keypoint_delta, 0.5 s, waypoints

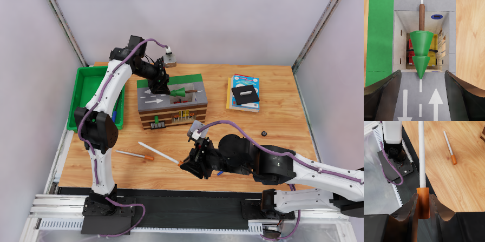R 7 647 236, -86 42 28, 40 23 89, 16. L -58 727 592, 79 60 11, 15 -1 -99, 56. Camera 960, 0 86 51, 100 0 0

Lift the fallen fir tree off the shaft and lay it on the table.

R503467498493460515478453487 L500499501500501504501501495
